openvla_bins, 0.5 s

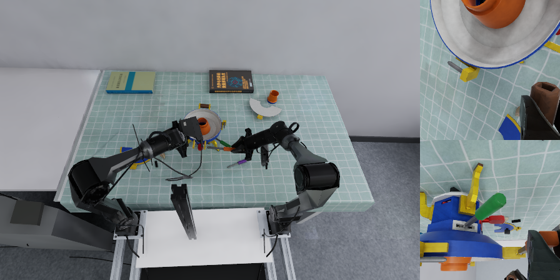R 106 38 946, -72 31 63, -9 85 -52, 16. L -116 -1 919, -1 2 100, 26 96 -2, 19. Camera 968, 2 -52 -85

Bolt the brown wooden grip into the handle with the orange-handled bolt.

128 128 128 128 128 128 0 167 131 122 163 134 176 0
